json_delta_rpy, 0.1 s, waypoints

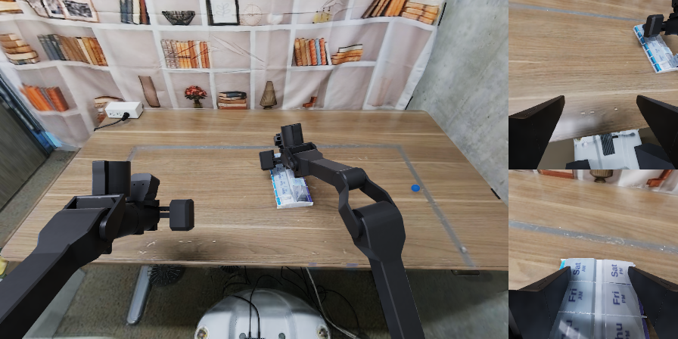R 641 -96 40, 79 8 -61, 14 -99 5, 69. L 336 212 149, 63 -24 -74, -15 -97 19, 86. Camera 0 17 632, 70 -1 -72, -2 -100 -1

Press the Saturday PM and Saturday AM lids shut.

{"right": {"position": {"x": -3.1, "y": -1.4, "z": -8.5}, "rotation": {"roll": 5.8, "pitch": 1.6, "yaw": -0.1}, "grip": 0.82}, "left": {"position": {"x": 0.2, "y": 0.6, "z": -0.1}, "rotation": {"roll": -0.1, "pitch": 0.1, "yaw": 0.0}}}
